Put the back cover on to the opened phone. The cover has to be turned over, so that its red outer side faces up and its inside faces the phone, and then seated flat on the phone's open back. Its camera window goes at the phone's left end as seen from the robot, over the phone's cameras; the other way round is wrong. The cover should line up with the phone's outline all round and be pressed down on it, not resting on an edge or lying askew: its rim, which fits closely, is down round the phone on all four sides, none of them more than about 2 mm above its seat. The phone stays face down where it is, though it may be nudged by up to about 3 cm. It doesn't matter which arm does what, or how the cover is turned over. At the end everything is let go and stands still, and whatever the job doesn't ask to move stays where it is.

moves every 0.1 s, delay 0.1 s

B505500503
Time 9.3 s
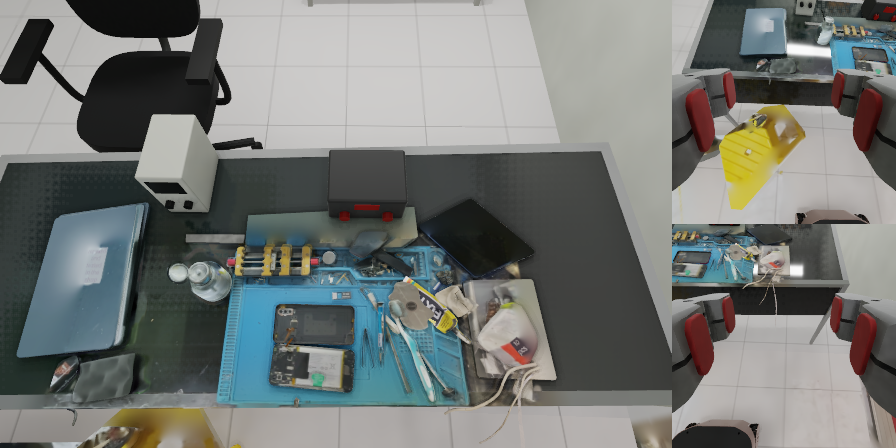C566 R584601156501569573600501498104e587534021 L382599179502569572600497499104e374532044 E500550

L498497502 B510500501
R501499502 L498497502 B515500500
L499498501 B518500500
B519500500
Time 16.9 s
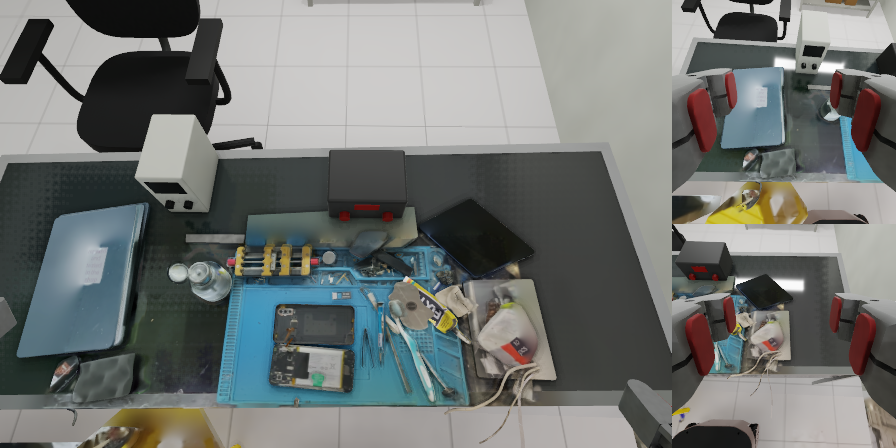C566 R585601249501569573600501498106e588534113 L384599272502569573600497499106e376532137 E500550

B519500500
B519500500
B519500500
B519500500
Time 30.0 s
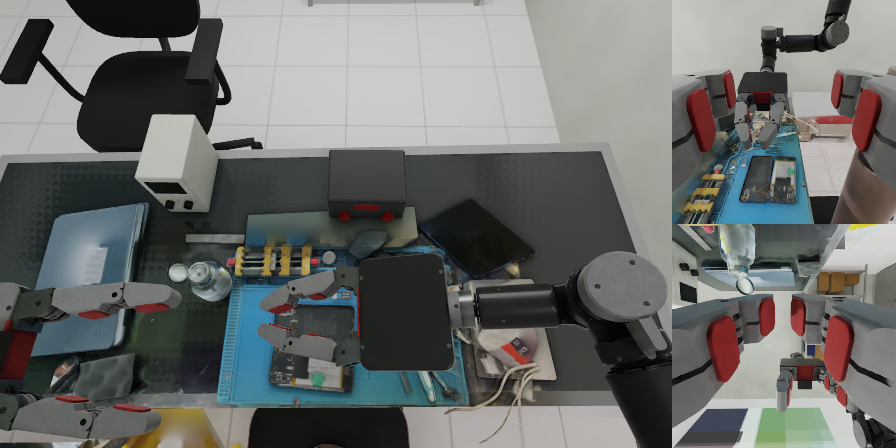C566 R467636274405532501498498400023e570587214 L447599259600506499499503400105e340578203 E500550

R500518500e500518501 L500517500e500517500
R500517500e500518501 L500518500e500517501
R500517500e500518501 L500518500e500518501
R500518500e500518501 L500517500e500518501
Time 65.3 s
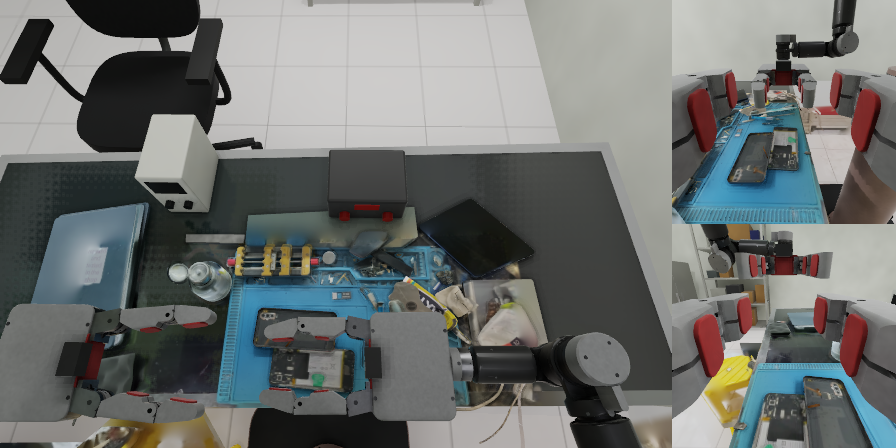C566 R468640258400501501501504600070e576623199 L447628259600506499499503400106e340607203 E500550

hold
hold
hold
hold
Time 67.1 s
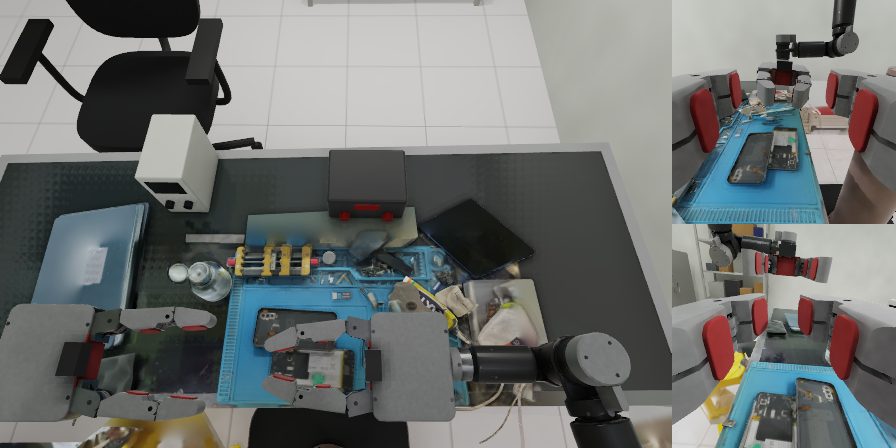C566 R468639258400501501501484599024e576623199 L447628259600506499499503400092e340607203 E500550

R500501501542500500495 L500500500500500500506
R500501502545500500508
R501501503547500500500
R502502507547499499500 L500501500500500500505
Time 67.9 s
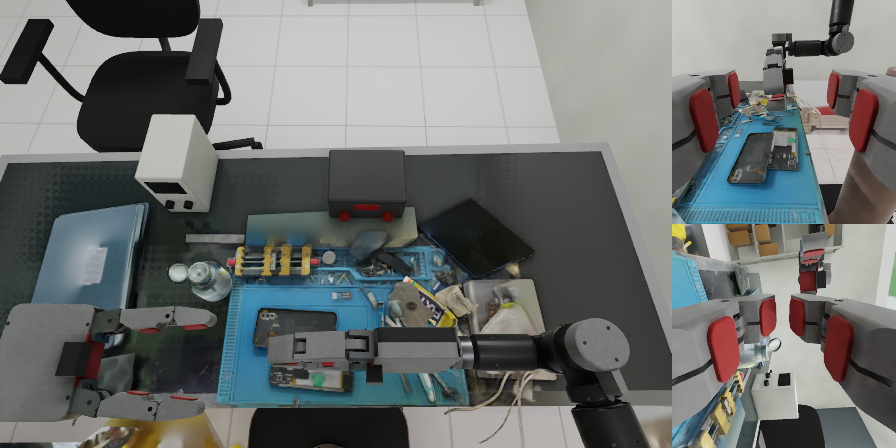C566 R469641263400504501496400496021e578622205 L447628259600506499499503400095e340607203 E500550

R502509512547496493500
R503511512547494492500 L500500500500500500505
R503513513547493491500 L500501501
R503518515547492490500 L500501500
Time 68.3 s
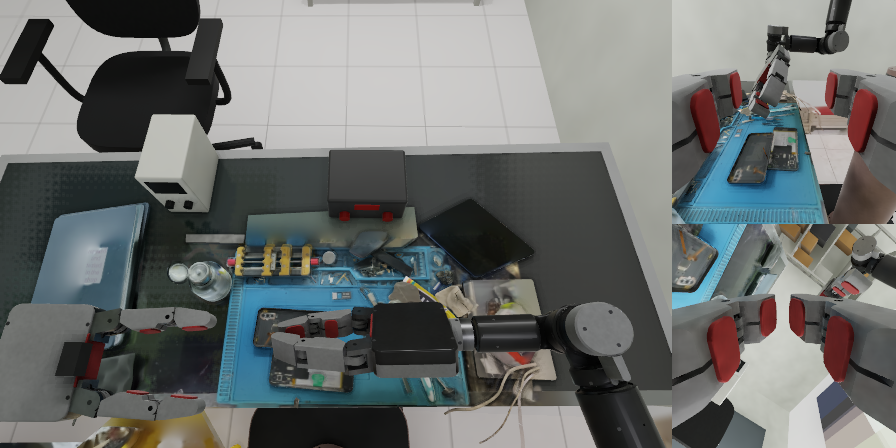C566 R470646268401515500488424436021e579620209 L447628259600506499499503400094e340607203 E500550

R503520514545491489500 L500500500500500500505
R503525514535492489500
R502528514527492489500
R502527512516495490500e494495511 L500501500500500500507
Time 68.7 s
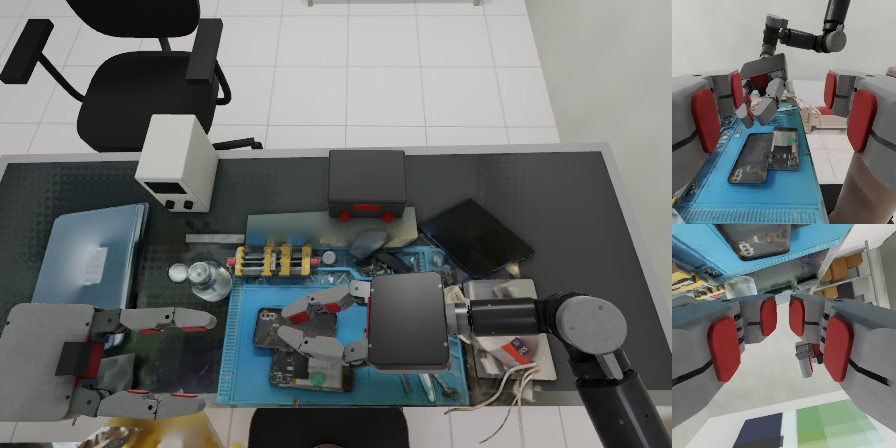C566 R471657275406534502492481402020e580618214 L447628259600506499499503400098e340607203 E500550

R502523509507498493500e493496507
R501516506502499496500
R500510503500500497500 L500500500500500500505
R500505502
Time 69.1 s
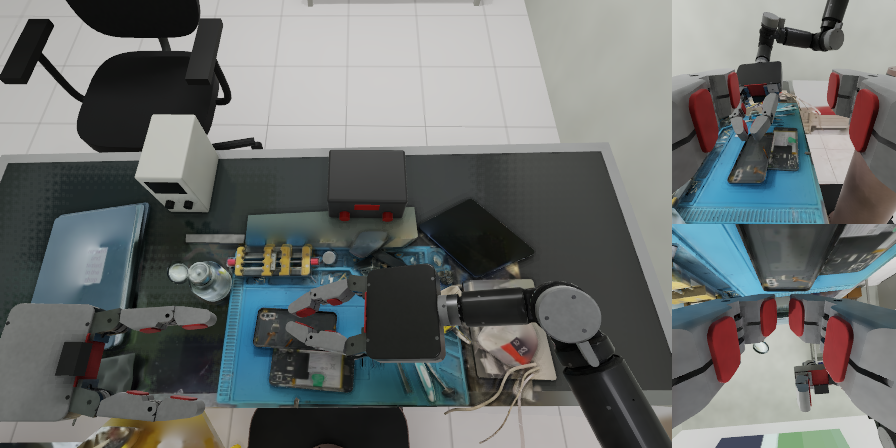C566 R473666278409542502492488401020e579617217 L447628259600506499499503400095e340607203 E500550

hold
L500500500500500500505
hold
hold
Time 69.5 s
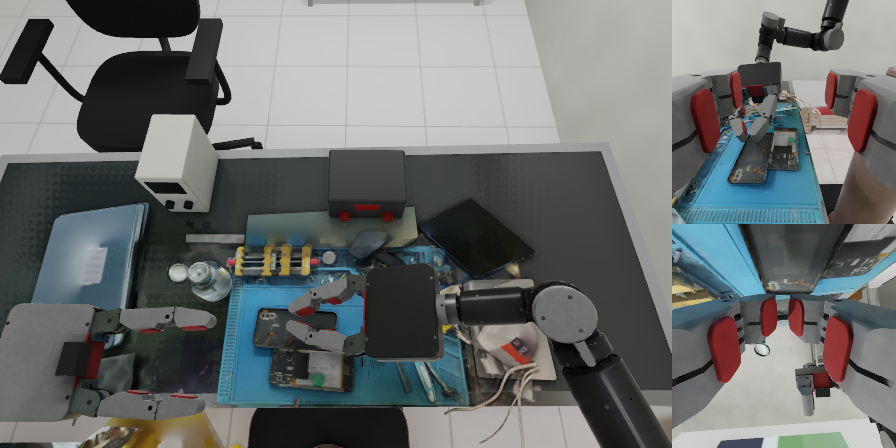C566 R473666278410543502492488401020e579617217 L447628259600506499499503400095e340607203 E500550

hold
hold
hold
hold
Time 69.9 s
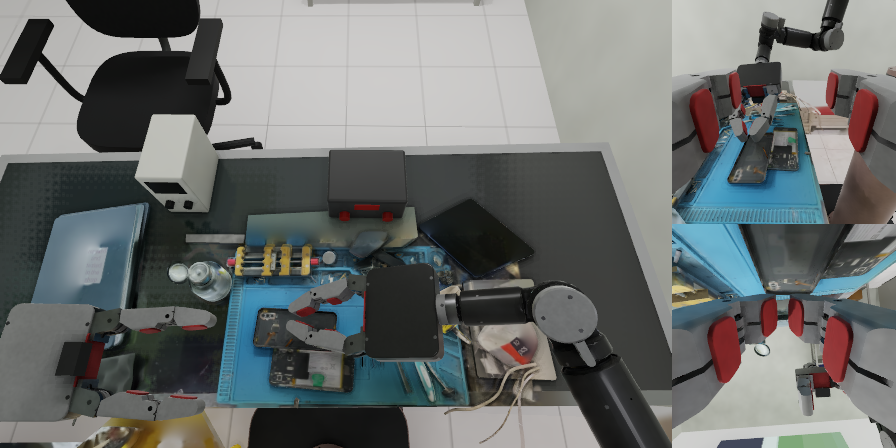C566 R473666278410543502492488401020e579617217 L447628259600506499499503400099e340607203 E500550

hold
hold
hold
hold
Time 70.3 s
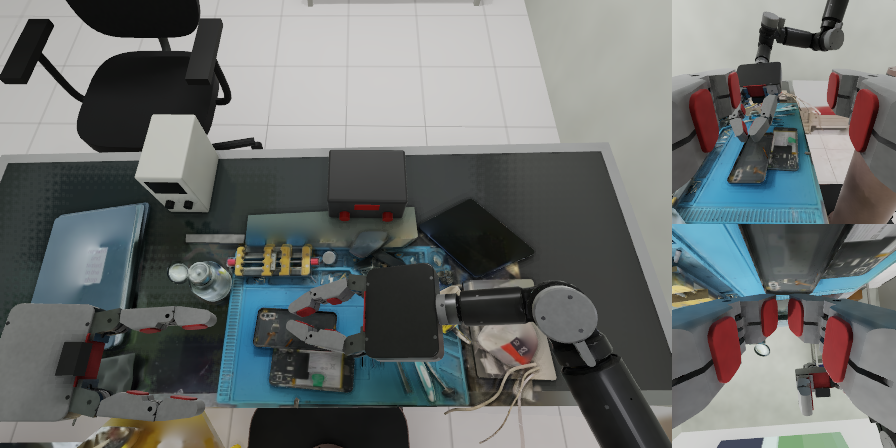C566 R473666278410543502492488401020e579617217 L447628259600506499499503400094e340607203 E500550

hold
hold
hold
hold
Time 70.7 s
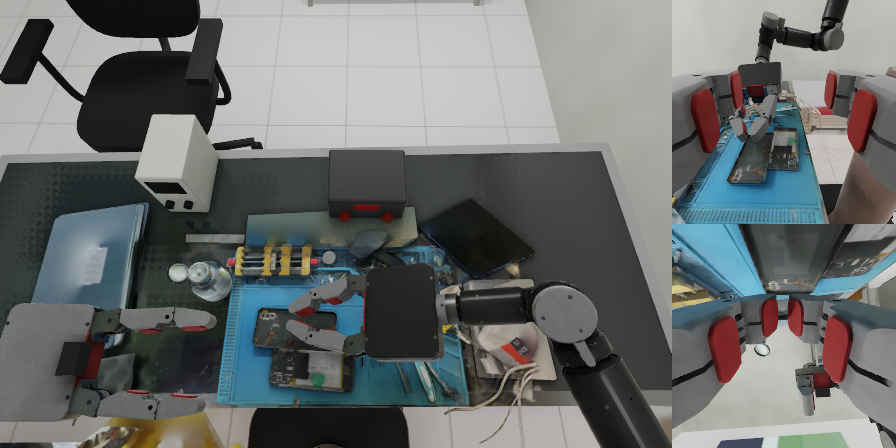C566 R473666278410543502492488401020e579617217 L447628259600506499499503400096e340607203 E500550

hold
hold
hold
hold
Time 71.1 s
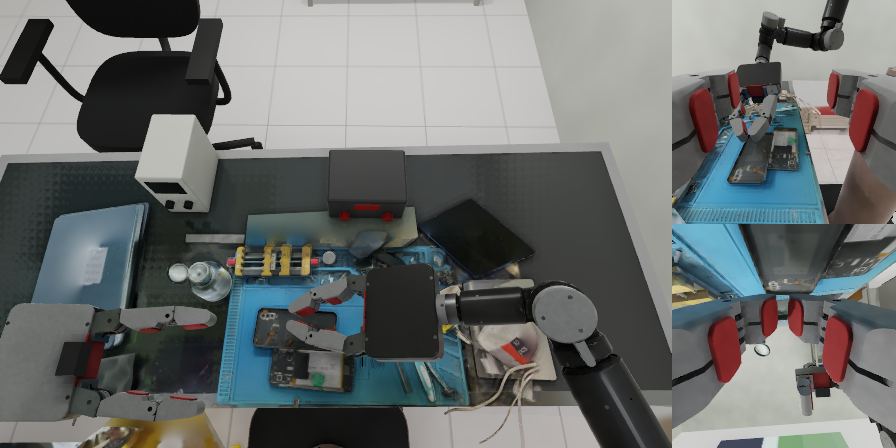C566 R473666278410543502492488401021e579617217 L447628259600506499499503400097e340607203 E500550

hold
L500501500500500500505
hold
hold
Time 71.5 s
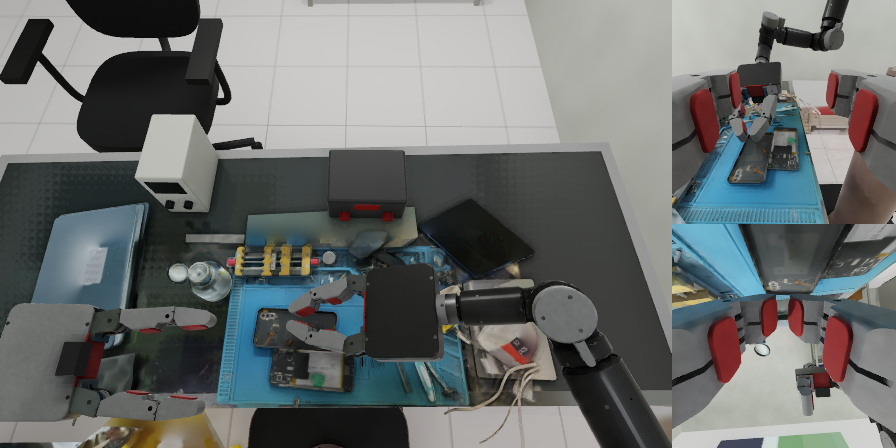C566 R473666278410543502492488401020e579617217 L447628259600506499499503400095e340607203 E500550

L500500500500500500505
hold
hold
L500501500500500500505
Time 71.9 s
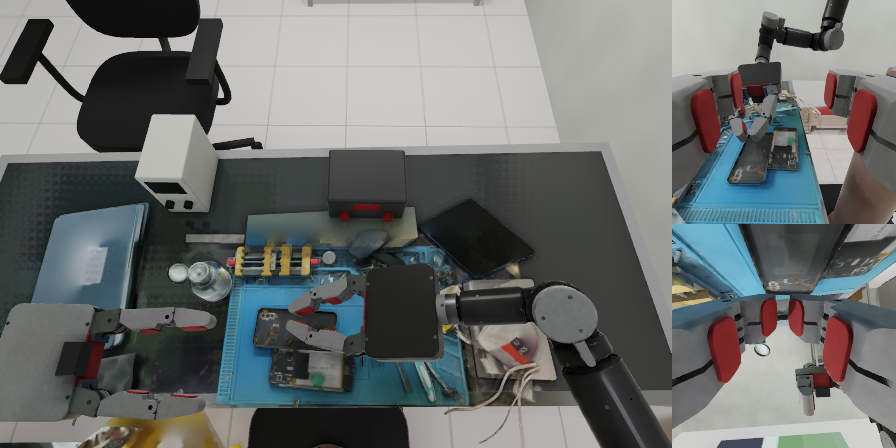C566 R473666278410543502492488401021e579617217 L447628259600506499499503400099e340607203 E500550

hold
hold
L500500500500500500505
hold
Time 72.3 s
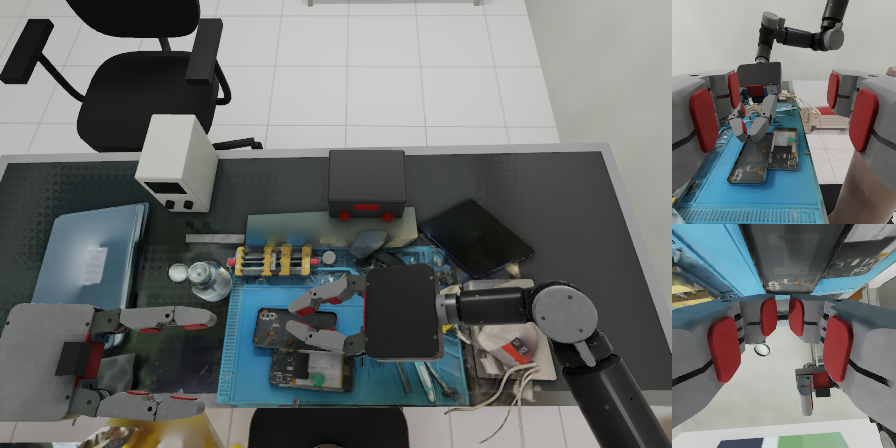C566 R473666278410543502492488401021e579617217 L447628259600506499499503400097e340607203 E500550

hold
L500501500500500500507
hold
hold
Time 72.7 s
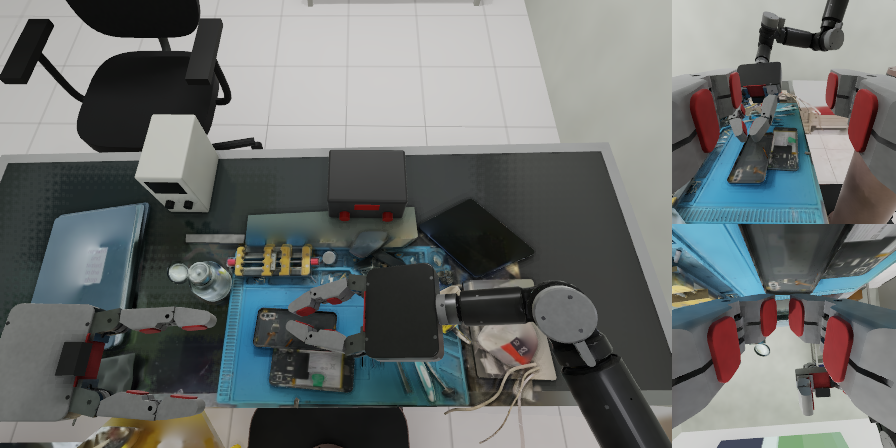C566 R473666278410543502492488401020e579617217 L447628259600506499499503400093e340607203 E500550

L500500500500500500506
hold
hold
L500500500500500500507
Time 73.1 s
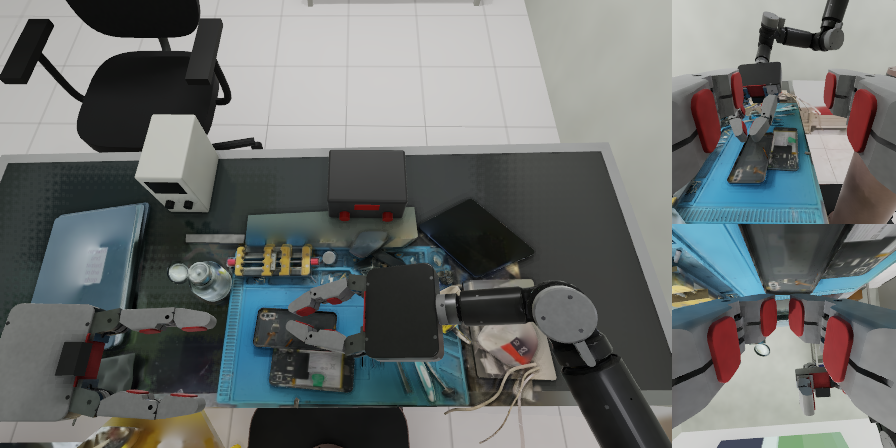C566 R473666278410543502492488401020e579617217 L447628259600506499499503400098e340607203 E500550

hold
hold
L500501500500500500505
hold
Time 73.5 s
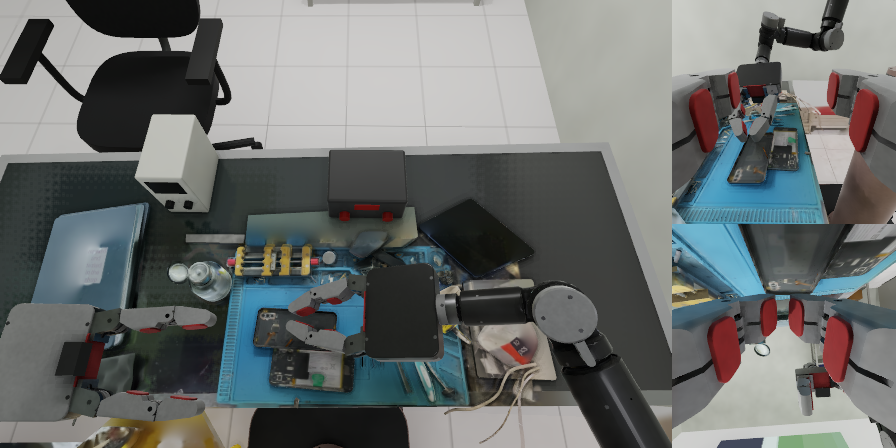C566 R473666278410543502492488401020e579617217 L447628259600506499499503400096e340607203 E500550

hold
L500500500500500500505
hold
hold
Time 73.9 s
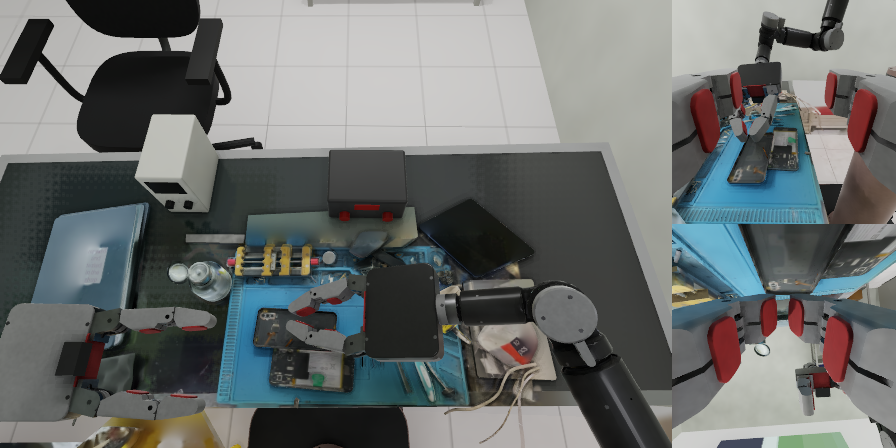C566 R473666278410543502492488401020e579617217 L447628259600506499499503400094e340607203 E500550

L500500500500500500506
hold
hold
L500501500500500500505
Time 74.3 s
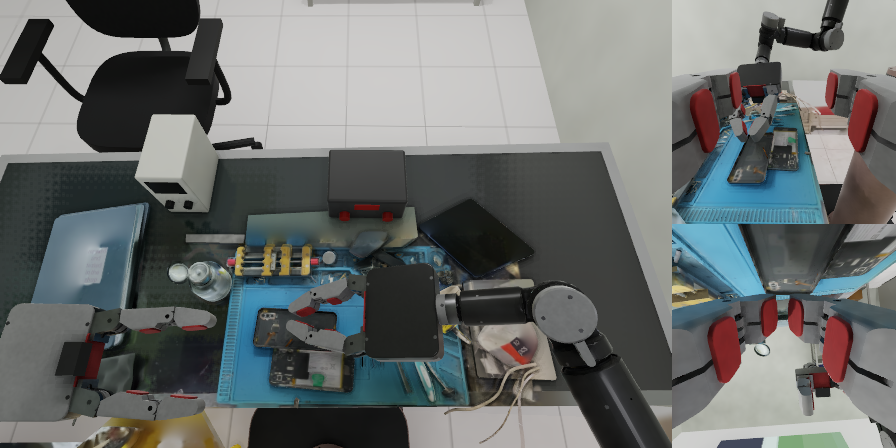C566 R473666278410543502492488401020e579617217 L447628259600506499499503400098e340607203 E500550

hold
hold
hold
hold
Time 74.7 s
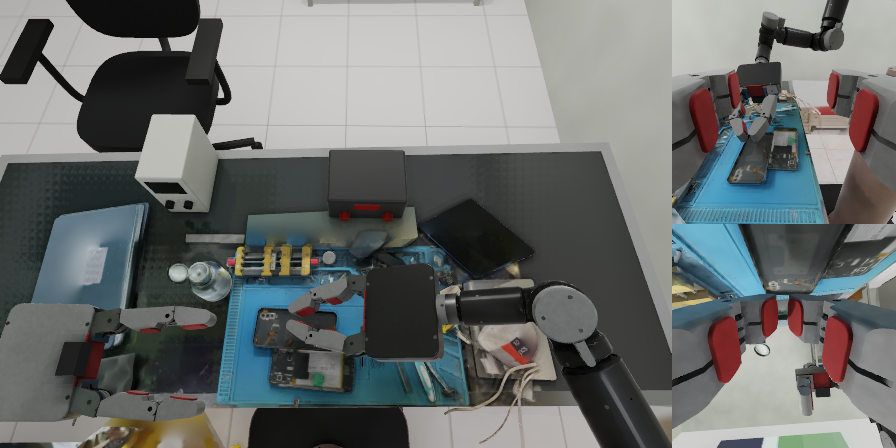C566 R473666278410543502492488401020e579617217 L447628259600506499499503400094e340607203 E500550

hold
hold
hold
hold
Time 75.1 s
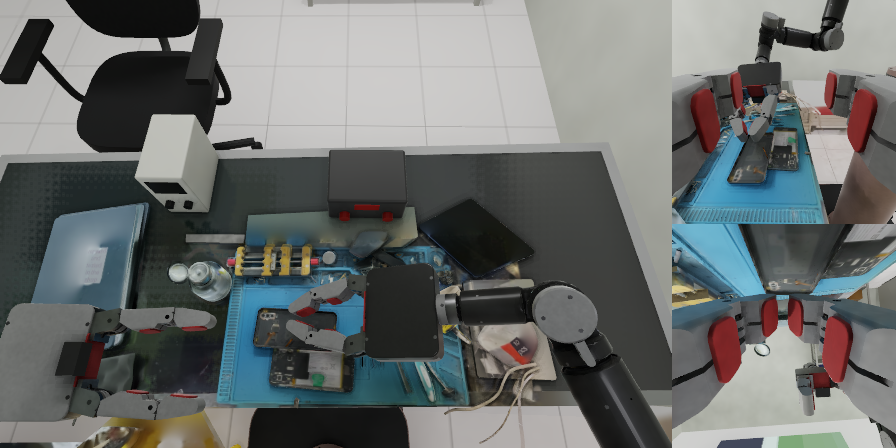C566 R473666278410543502492488401021e579617217 L447628259600506499499503400097e340607203 E500550

hold
hold
hold
hold
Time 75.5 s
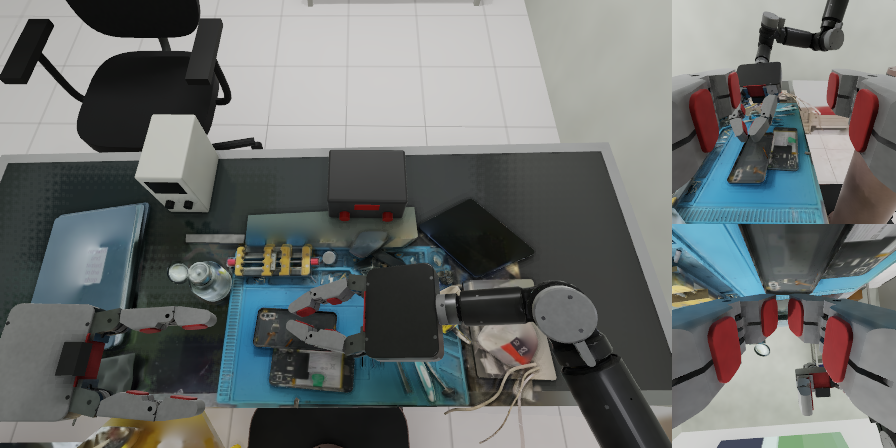C566 R473666278410543502492488401021e579617217 L447628259600506499499503400098e340607203 E500550

hold
hold
hold
hold
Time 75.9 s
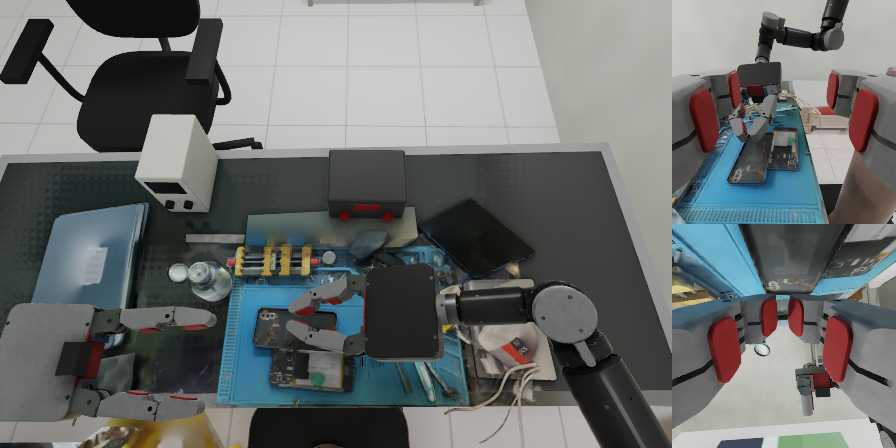C566 R473666278410543502492488401021e579617217 L447628259600506499499503400093e340607203 E500550

L500500500500500500505
hold
hold
L499501500500500500506
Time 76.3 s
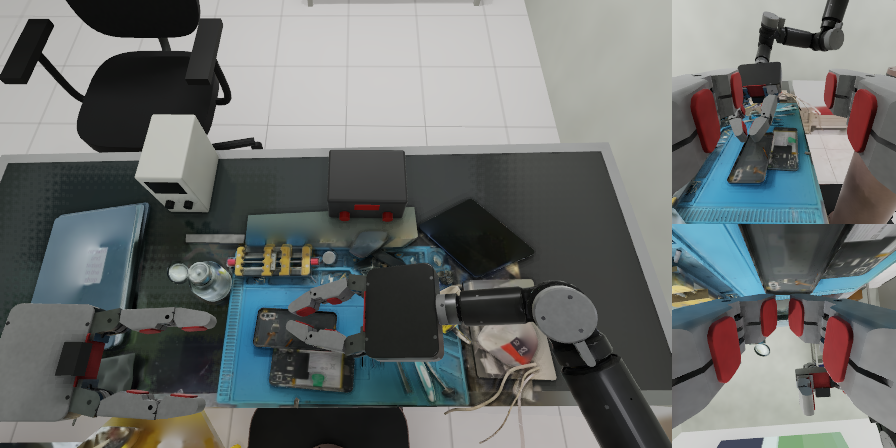C566 R473666278410543502492488401021e579617217 L447628259600506499499503400099e340607203 E500550

hold
hold
L500500500500500500506
hold
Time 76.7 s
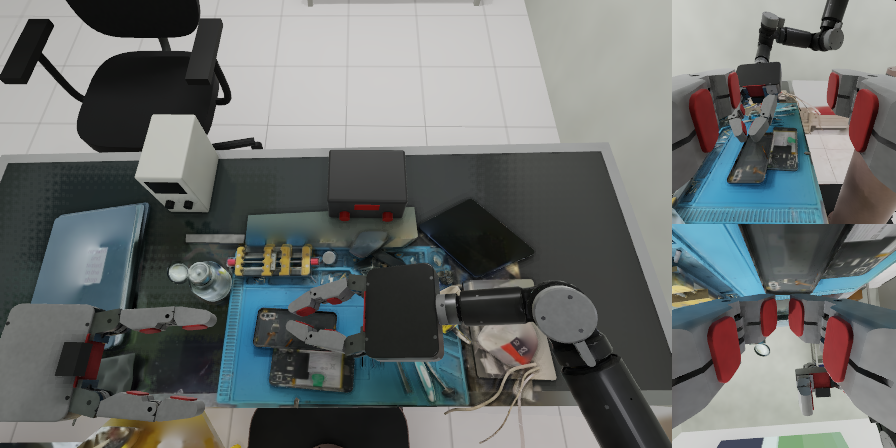C566 R473666278410543502492488401021e579617217 L447628259600506499498502400095e340607203 E500550

hold
L500501500500500500505
hold
hold
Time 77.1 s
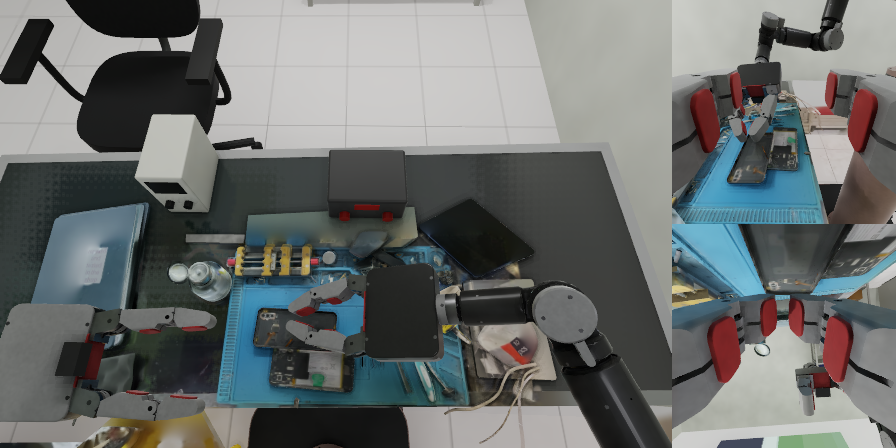C566 R473666278410543502492488401021e579617217 L447628259600506499499502400092e340607203 E500550

L500500500500500500507
hold
R498509496
R497518492 L500500500500500500505
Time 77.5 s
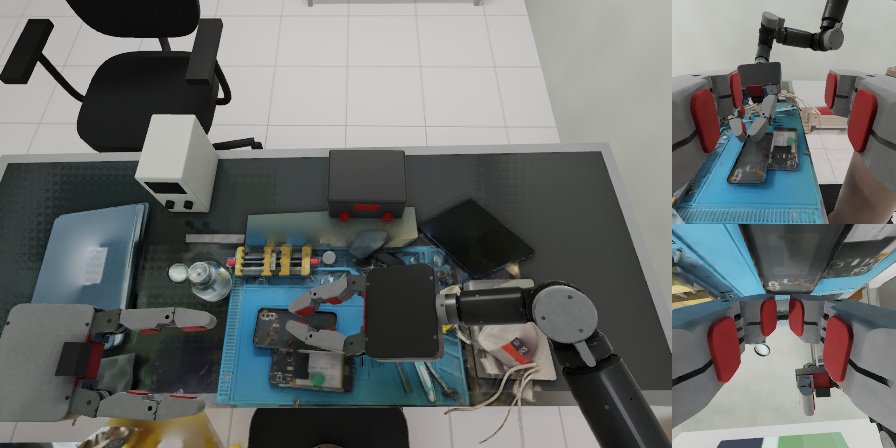C566 R473666279409542503492489401020e579617217 L447628259600506499499502400099e340607203 E500550

R498518492
R499514495
R499509498 L500501500500500500505
R500505500
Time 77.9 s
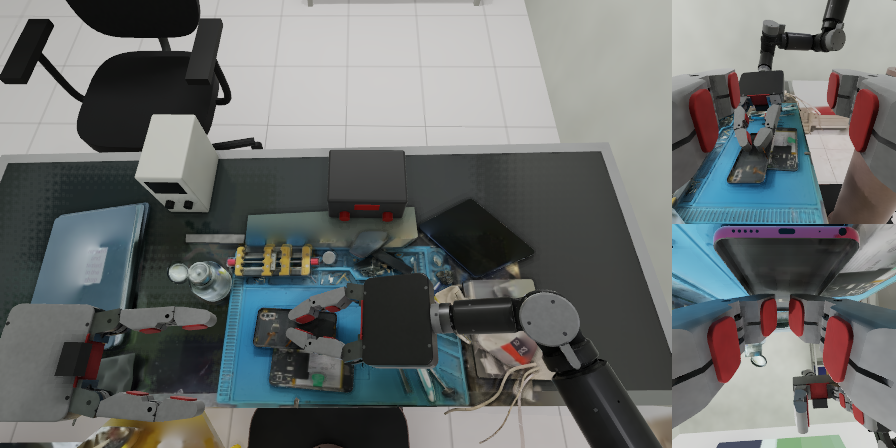C566 R472673276410543502492488401020e578617216 L447628259600506499499502400094e340607203 E500550

R500503503
R500501505
R500500507
R500500508
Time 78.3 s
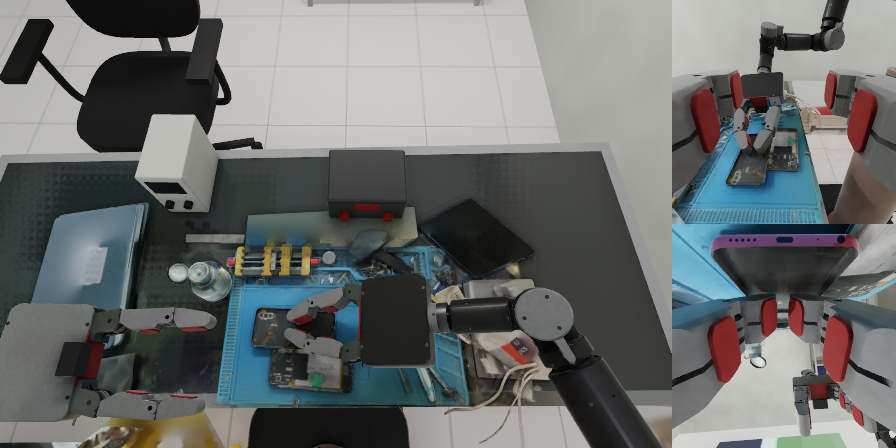C566 R471673277409542502493488401020e578616218 L447628259600506499498502400096e340607203 E500550

R500500508
R500501507
R500501506
R500501504
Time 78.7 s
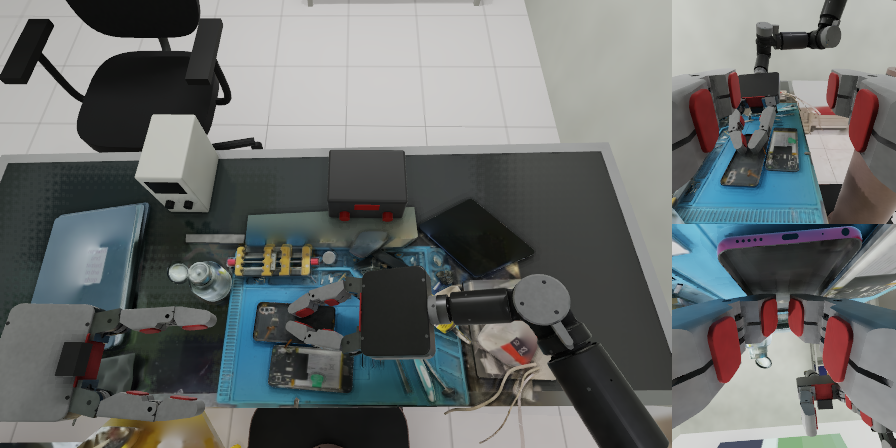C566 R471674280409542502493488401020e577615220 L447628259600506499498502400098e340607203 E500550

R492500500503501502500e495504494
R485500496505501503500e492507489
R479501495504500504500
R475501496503500505500
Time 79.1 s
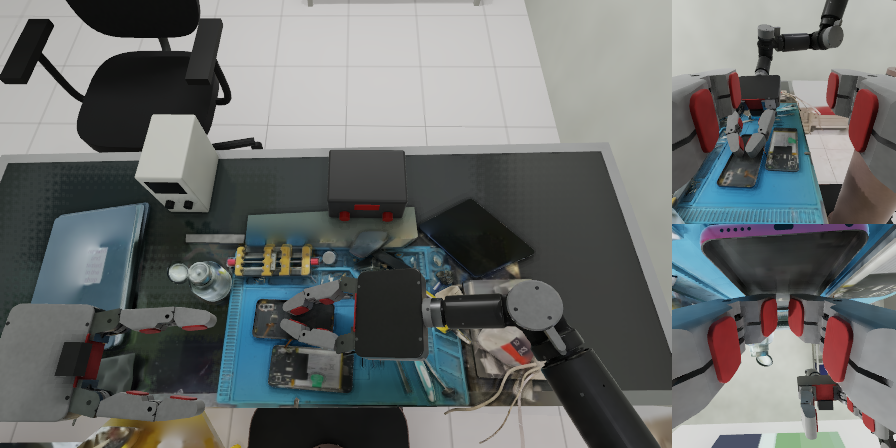C566 R466674280408539505492494401020e575615219 L447628259600506499498502400092e340607203 E500550

R473500498502500505500
R473500499502500505500
R475501500501500503500
R478501500500500502500 L500500500500500500505
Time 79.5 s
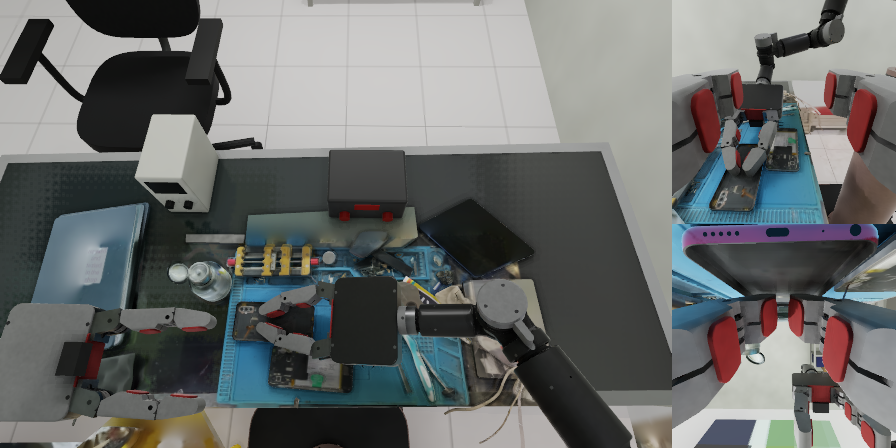C566 R455674279406533506492496400020e569612222 L447628259600506499498502400099e340607203 E500550

R482499501
R484500501
R489500501 L500501500500500500505
R493498501
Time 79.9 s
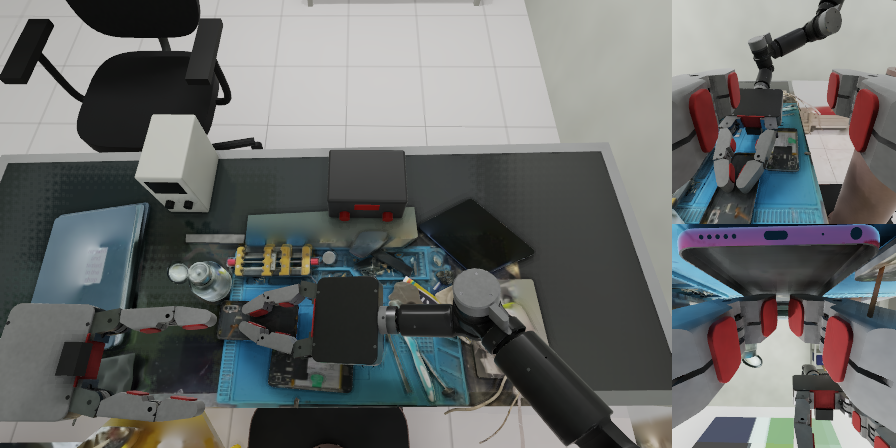C566 R448674280405532506493497400020e565607227 L447628259600506499498502400096e340607203 E500550

R498496500
R502495500 L500500500500500500507
R511493501e517521482
R519493499e524522482
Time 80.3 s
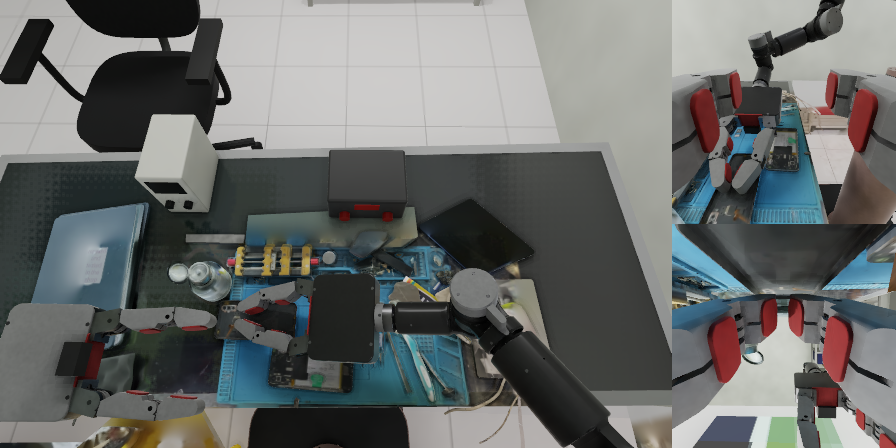C566 R448671281405531507492496400020e565608226 L447628259600506499499502400094e340607203 E500550

R514499497 L500500500500500500507
R504501499
hold
L500501500500500500505
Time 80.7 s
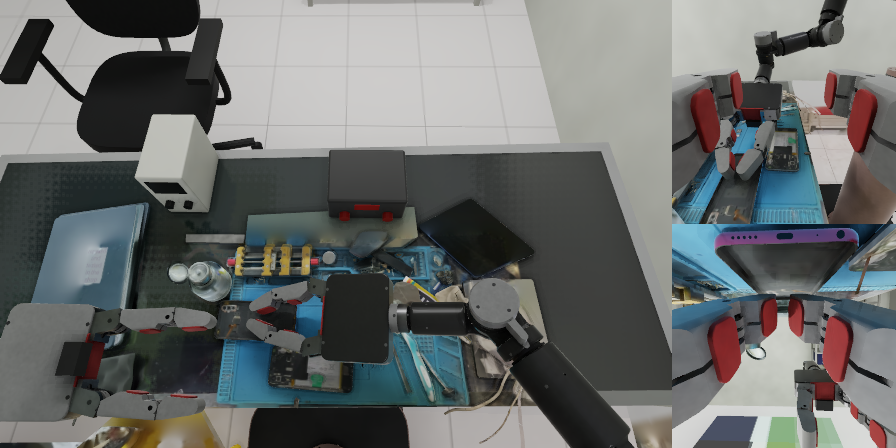C566 R453671280405532507492496400020e571613222 L447628259600506499498502400099e340607203 E500550

hold
hold
L500500500500500500506
hold
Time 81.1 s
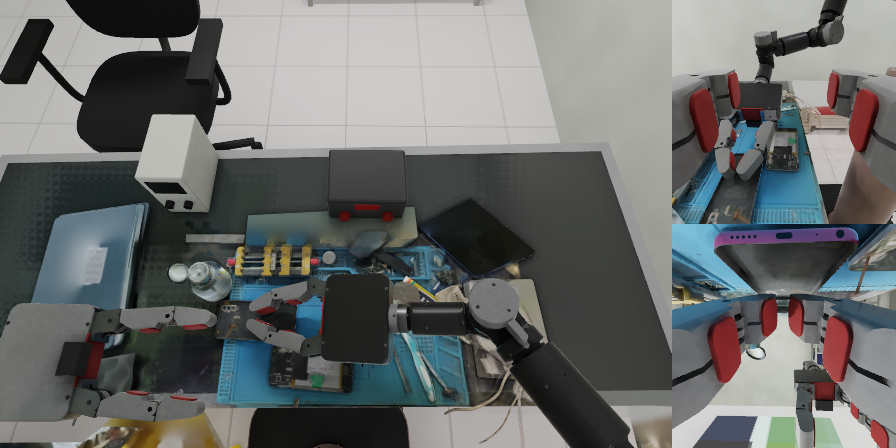C566 R453671280405532507492496400020e571613222 L447628259600506499498502400094e340607203 E500550

hold
L500500500500500500505
hold
hold
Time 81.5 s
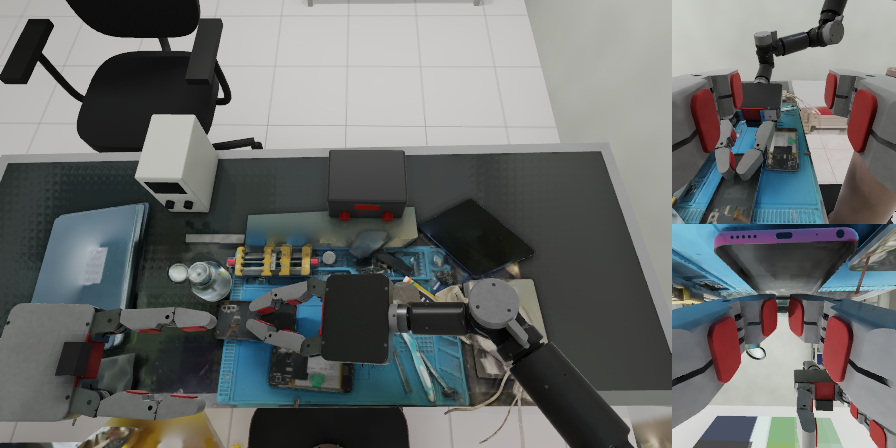C566 R453671280405532507492496400020e571613222 L447628259600506499498502400096e340607203 E500550

hold
hold
hold
hold
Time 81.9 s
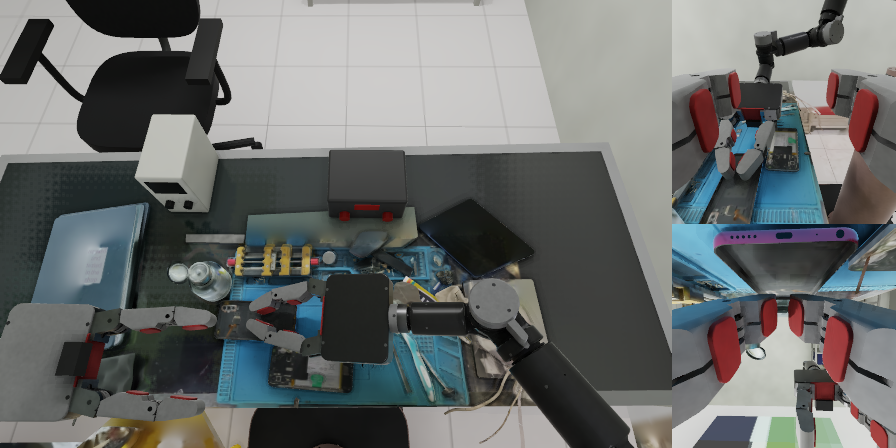C566 R453671280405532507492496400020e571613222 L447628259600506499498502400098e340607203 E500550

hold
hold
hold
hold
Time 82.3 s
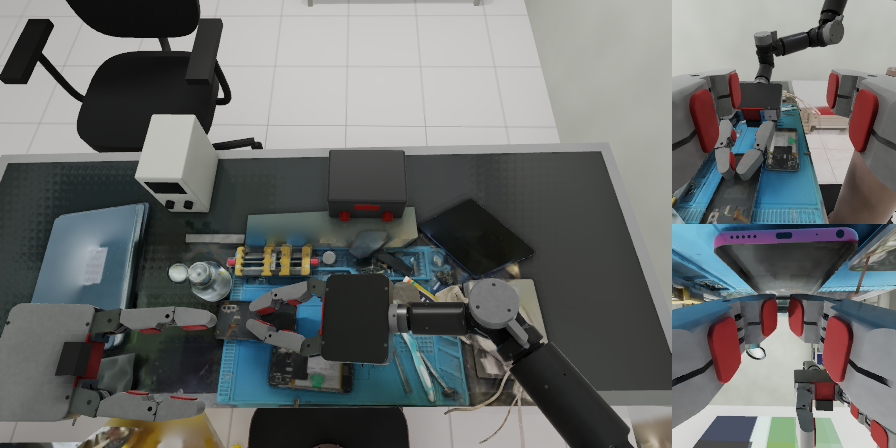C566 R453671280405532507492496400020e571613222 L447628259600506499498502400093e340607203 E500550

hold
hold
hold
L500501500500500500505
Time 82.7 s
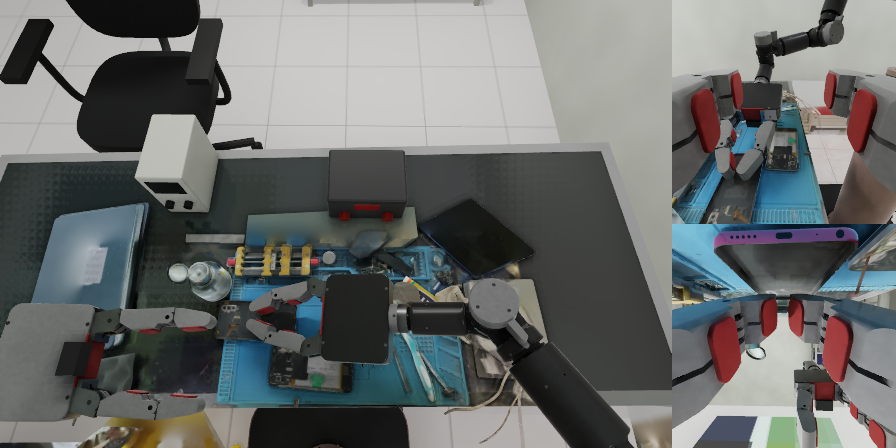C566 R453671280405532507492496400020e571613222 L447628259600506499498502400099e340607203 E500550

hold
hold
L500500500500500500506
hold
